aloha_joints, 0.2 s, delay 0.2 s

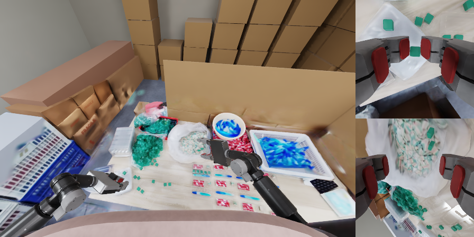R joints -92 104 -113 87 -4 -48 -93, 542 -184 133, 57 37 -73, -72 -21 -66, 105. L joints -69 -74 124 -117 0 74 -6, 322 346 70, 25 -17 -95, -54 -84 0, 22. Torso joints 249. Base. Camera 79 -1 943, 68 -1 -73, -1 -100 1
[-1.209, -1.291, 2.162, -2.049, -0.001, 1.289, -0.112, 0.21, -1.607, 1.817, -1.968, 1.511, -0.074, -0.840, -1.619, 0.99, 0.249, 0.000, 0.000, 0.000]

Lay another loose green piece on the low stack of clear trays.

[-1.175, -1.254, 2.141, -2.077, -0.010, 1.280, -0.102, 0.20, -1.607, 1.817, -1.968, 1.511, -0.074, -0.840, -1.619, 1.00, 0.249, 0.000, 0.000, 0.004]
